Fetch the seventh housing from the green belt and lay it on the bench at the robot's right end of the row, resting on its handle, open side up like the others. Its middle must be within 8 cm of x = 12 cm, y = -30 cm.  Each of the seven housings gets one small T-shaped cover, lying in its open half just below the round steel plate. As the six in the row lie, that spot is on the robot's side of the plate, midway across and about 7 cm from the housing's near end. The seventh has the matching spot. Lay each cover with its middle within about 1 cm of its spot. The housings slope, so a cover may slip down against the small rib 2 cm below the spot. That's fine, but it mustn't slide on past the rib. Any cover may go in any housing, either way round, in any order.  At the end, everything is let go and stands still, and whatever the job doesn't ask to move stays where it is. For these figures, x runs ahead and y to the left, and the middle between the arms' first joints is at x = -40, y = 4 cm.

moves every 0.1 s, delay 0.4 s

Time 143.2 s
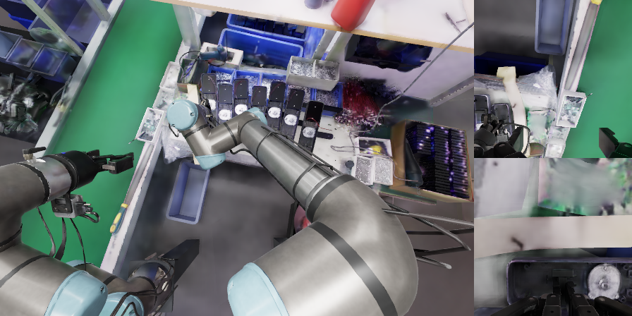C575 R477682341511590541498459591009 L423626286503588548400499508087

R501479490500501500511
R501458475500501500508
R501439463
R500433442500503502507
R498432425500506504507
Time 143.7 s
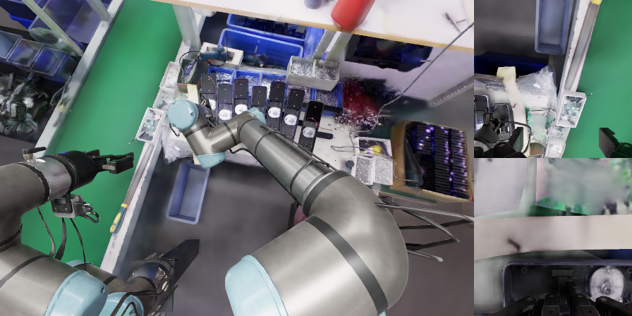C575 R477682341511590541499459591022 L423626286503588548400499508087

R497437410500509506513
R496442400501511507513
R496449399501511507514
R496453402501511507511
R497462417500509505510
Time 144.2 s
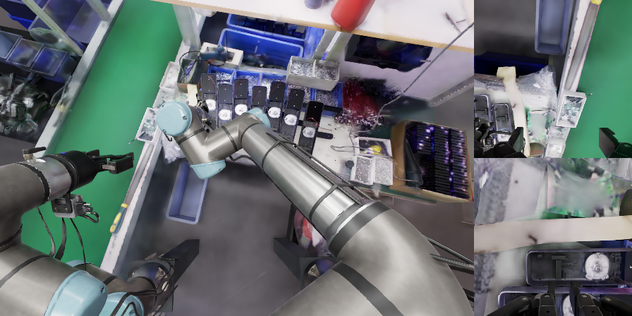C575 R476664326510591541502458591025 L423626286503588548400499508087

R498470432500508504507
R500480454500505503500
R501488472500503502500
R501494484
R501497492
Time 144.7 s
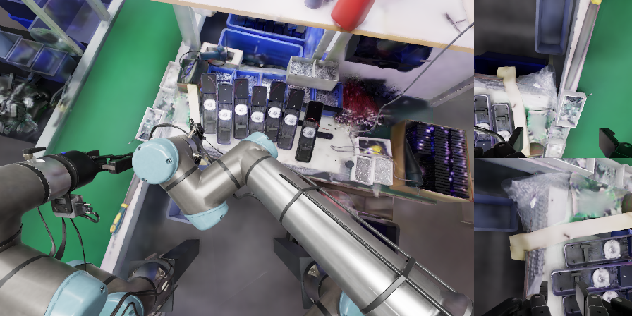C575 R474649297508591541516458590039 L423626286503588548400499508087

R501499496
R501500497
R501500498
hold
hold
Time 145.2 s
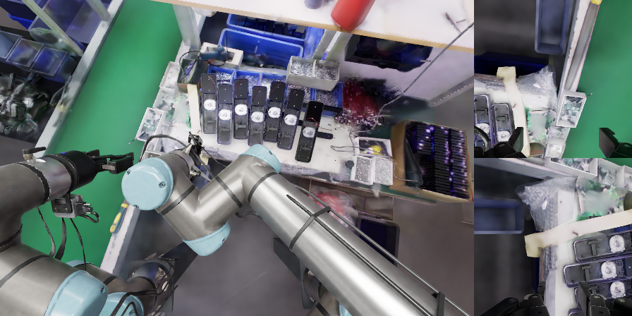C575 R474647292508591541518459589041 L423626286503588548400499508087

hold
hold
hold
hold
hold
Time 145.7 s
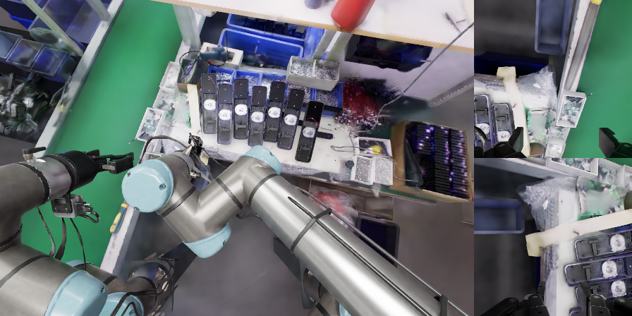C575 R474647291508591540518459589041 L423626286503588548400499508087

hold
hold
hold
hold
hold
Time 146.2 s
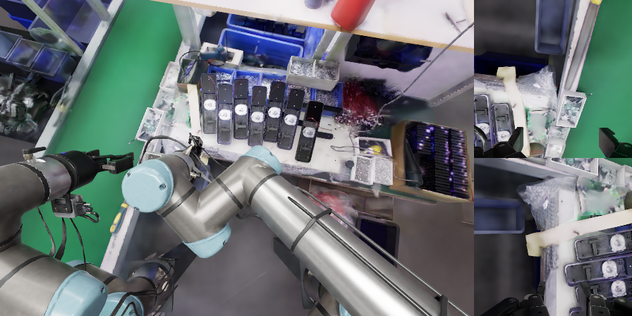C575 R474647291508591540518459589041 L423626286503588548400499508087

hold
hold
hold
hold
hold
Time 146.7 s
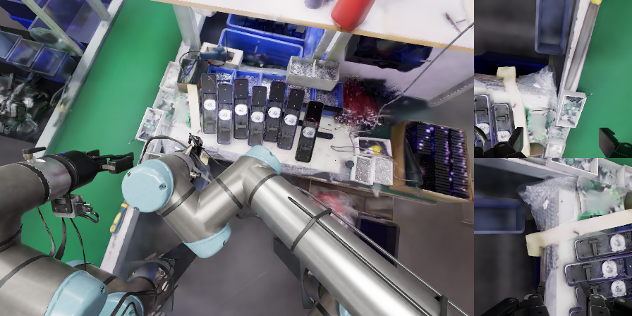C575 R474647291508591540518459589041 L423626286503588548400499508087

done
